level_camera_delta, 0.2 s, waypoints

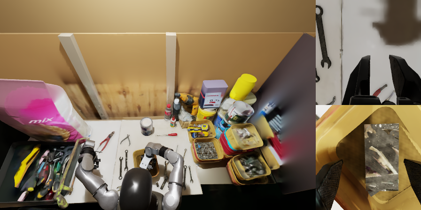R -48 960 285, -12 94 -31, -91 1 42, 72. L -389 920 268, 3 98 -18, -99 1 -15, 22. Camera 1051, 2 75 66, 100 -2 0

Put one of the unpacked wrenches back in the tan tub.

R498498500501501501501 L500500500500500500499
